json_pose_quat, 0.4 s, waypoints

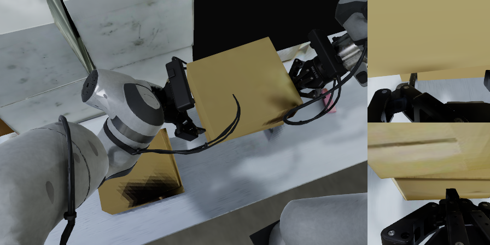R 354 -437 188, 14 67 -73, 98 -20 1, 0. L 400 -202 167, -15 -67 -73, -98 22 0, 88. Camera 68 5 951, 39 -19 -90, -43 -90 0
{"right": {"position": [0.354, -0.437, 0.188], "rotation": [0.231, -0.718, -0.591, -0.287], "gripper": 0.000}, "left": {"position": [0.400, -0.202, 0.167], "rotation": [0.287, 0.582, -0.725, 0.231], "gripper": 0.088}}

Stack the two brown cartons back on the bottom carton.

{"right": {"position": [0.354, -0.303, 0.202], "rotation": [0.248, -0.709, -0.591, -0.295]}, "left": {"position": [0.390, -0.113, 0.185], "rotation": [0.298, 0.579, -0.720, 0.238]}}
